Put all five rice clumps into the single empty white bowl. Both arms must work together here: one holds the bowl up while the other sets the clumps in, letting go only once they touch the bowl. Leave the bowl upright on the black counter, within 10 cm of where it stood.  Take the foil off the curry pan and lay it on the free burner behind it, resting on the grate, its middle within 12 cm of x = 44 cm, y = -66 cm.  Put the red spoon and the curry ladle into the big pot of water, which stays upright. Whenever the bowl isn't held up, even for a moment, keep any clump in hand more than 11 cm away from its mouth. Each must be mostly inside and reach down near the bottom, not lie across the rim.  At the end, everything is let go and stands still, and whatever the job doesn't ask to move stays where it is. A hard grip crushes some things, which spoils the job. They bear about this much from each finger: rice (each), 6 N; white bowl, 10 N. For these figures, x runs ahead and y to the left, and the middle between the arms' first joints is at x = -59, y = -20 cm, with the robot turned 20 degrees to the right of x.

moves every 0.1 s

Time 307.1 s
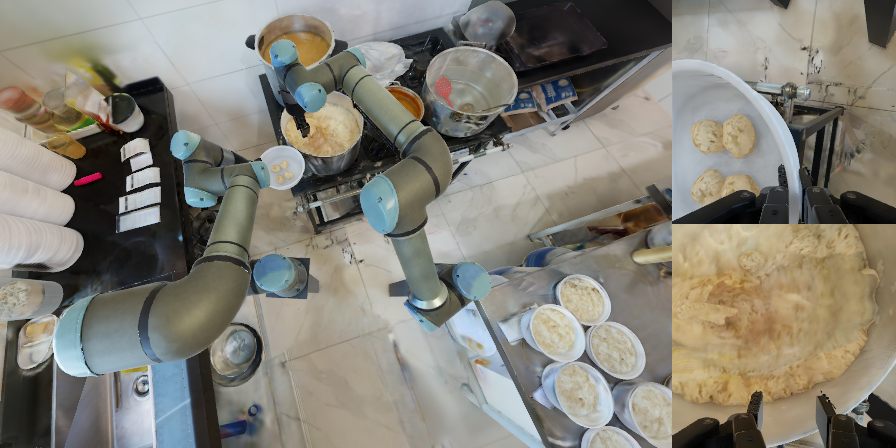C574 R465702401501600498548498412044 L428707355538591518417542463008

R566580581500492498500
R561571572500494499500
R554559553500494499500
R538540533499497500500
R533534529499497499500
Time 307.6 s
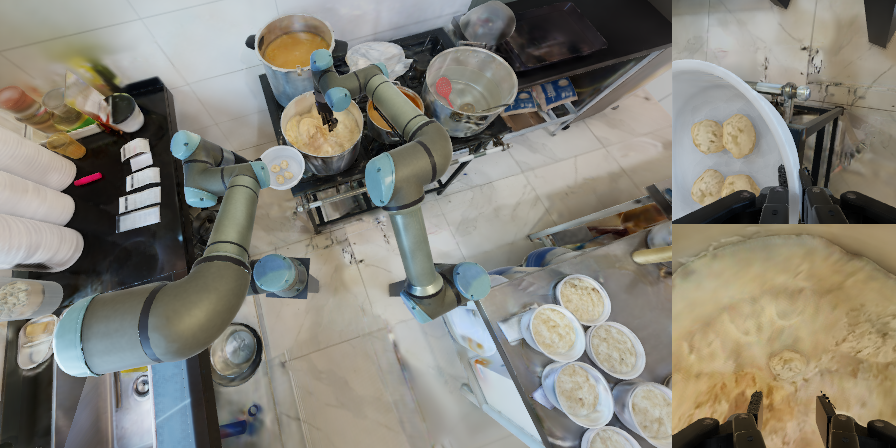C574 R489729428502600498555497417044 L428707355538591518417542463008

R509511507
hold
R500502499
R500502499
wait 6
R500500500500500500506
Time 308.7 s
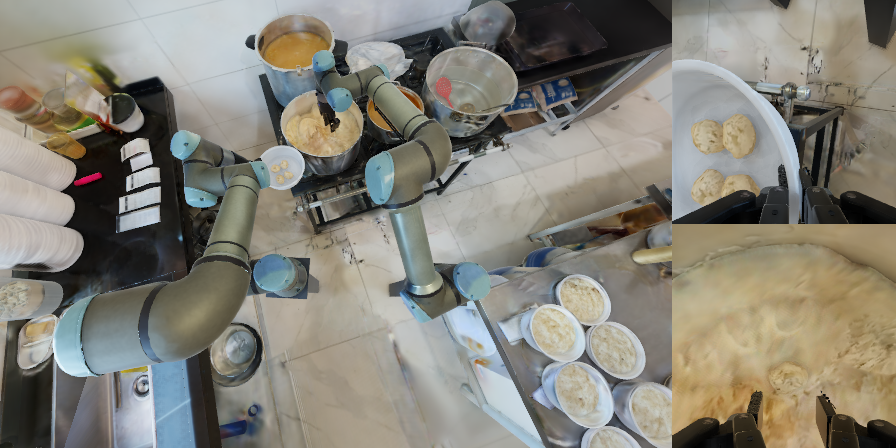C574 R491730429503600498556497417044 L428707355538591518417542463008

R500500500500500500506
R500500500500500500505
hold
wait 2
R503513502
R508537504501501500500
